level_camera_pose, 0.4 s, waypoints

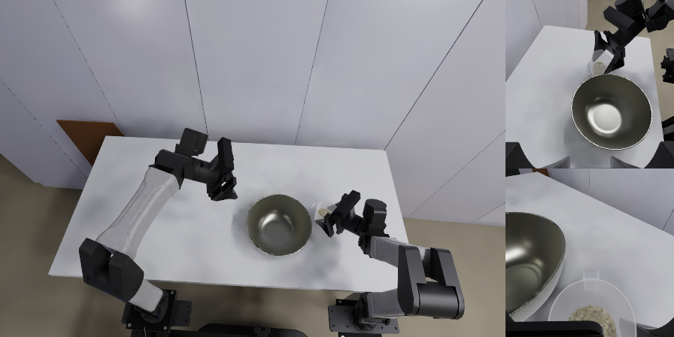R 265 932 418, -65 42 64, 69 -2 72, 64. L -44 750 417, 80 59 10, 14 -2 -99, 46. Camera 991, 2 84 55, 100 -2 0
R566733354435542564569498572064 L489687354580559510514498401046

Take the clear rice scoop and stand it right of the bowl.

R565740351435544562569501572024
